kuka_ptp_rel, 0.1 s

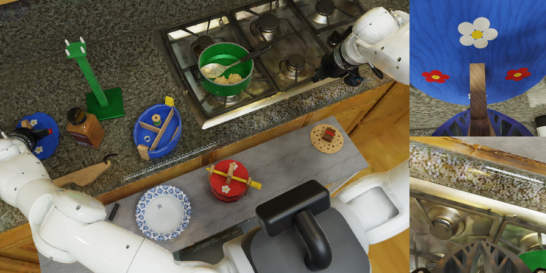R joints 90 -71 -110 -109 -53 -38 -23, 404 -391 209, 37 -7 -93, -19 97 -15, 0. L joints -14 -51 78 -34 44 -17 28, 707 513 52, 71 -1 -70, 4 100 2, 14. Camera 1 194 977, 42 -20 -89, -43 -90 0

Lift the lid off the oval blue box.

L: PTP_REL {A1 0.01, A2 0.02, A3 -0.01, A4 -0.15, A5 -0.02, A6 0.12, A7 -0.09}
L: GRIP(0.0)
